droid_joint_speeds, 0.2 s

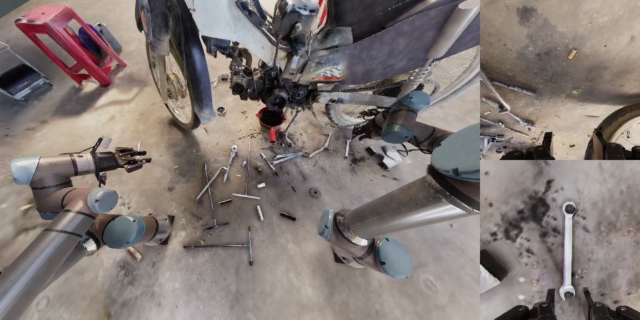R joints 62 -72 112 -138 -89 -8, 569 -616 81, 14 -5 -99, 32 95 0, 32. L joints 92 -130 149 -144 -119 36, 310 489 243, 52 -48 -71, 68 74 0, 48. Camera 72 -2 782, 41 8 -91, 8 -100 -6

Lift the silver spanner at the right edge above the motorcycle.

[0.00, 0.15, 0.08, -0.23, 0.00, 0.00, 0.63, 0.00, 0.00, 0.00, 0.00, 0.00, 0.00, 0.45]
